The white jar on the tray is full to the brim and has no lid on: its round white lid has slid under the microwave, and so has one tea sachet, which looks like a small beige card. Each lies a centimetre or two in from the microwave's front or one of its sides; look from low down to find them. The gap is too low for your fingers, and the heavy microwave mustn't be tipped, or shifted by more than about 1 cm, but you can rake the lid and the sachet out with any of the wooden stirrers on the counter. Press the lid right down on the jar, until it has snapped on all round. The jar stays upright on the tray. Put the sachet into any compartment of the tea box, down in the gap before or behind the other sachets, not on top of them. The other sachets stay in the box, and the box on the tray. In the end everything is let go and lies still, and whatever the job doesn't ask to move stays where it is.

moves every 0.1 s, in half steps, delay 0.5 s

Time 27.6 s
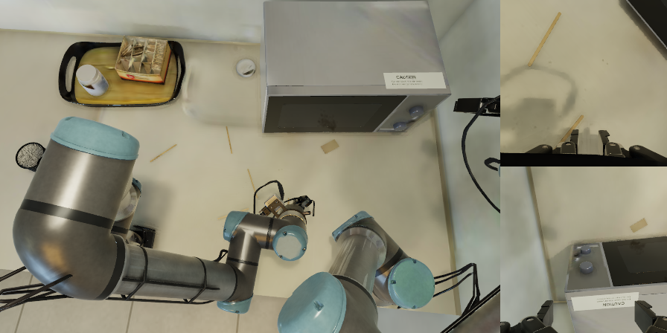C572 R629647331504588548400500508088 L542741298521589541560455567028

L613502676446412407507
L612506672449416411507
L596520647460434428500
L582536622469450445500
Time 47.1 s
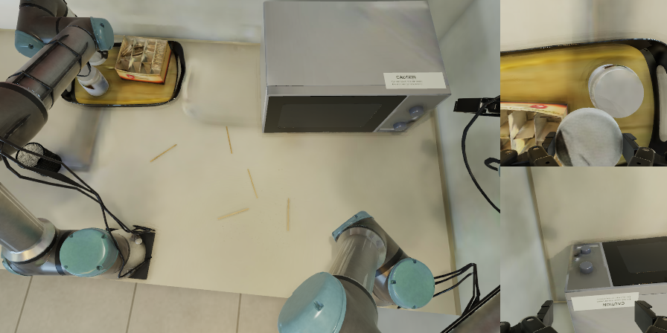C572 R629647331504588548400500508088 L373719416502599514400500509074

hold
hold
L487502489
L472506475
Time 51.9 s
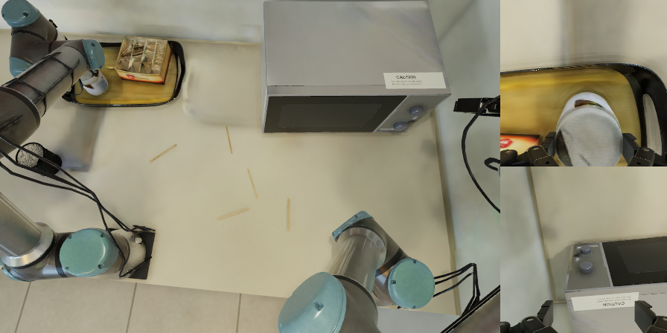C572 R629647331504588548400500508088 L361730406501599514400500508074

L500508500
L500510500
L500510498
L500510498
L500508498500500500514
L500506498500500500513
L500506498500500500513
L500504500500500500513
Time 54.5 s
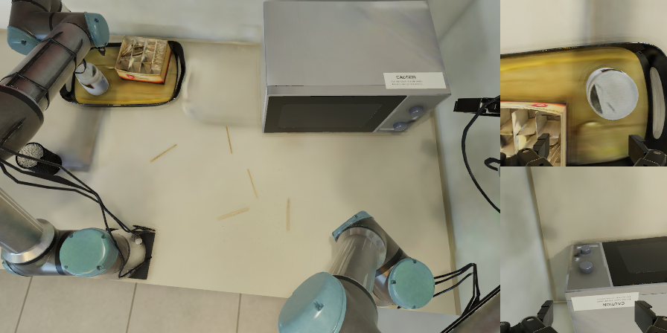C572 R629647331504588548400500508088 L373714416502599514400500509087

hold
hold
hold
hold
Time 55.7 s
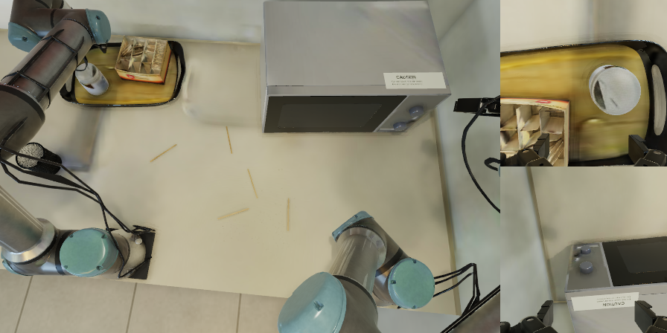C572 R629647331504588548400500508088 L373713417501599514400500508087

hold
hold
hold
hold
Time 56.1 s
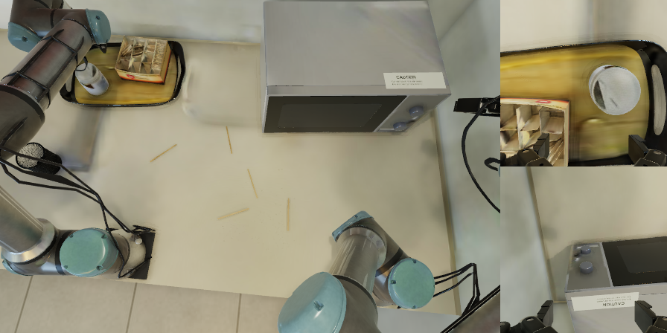C572 R629647331504588548400500508088 L373713417501599514400500508087

hold
hold
hold
hold
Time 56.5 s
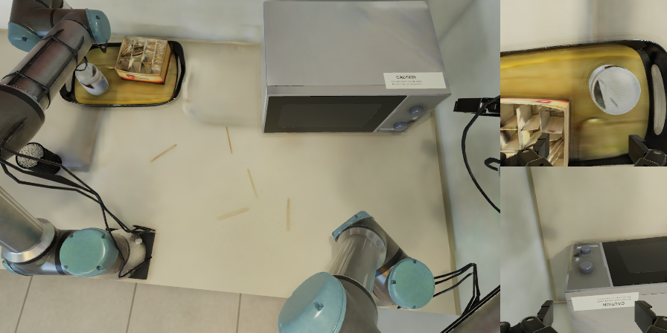C572 R629647331504588548400500508088 L373713417501599514400500508087

done
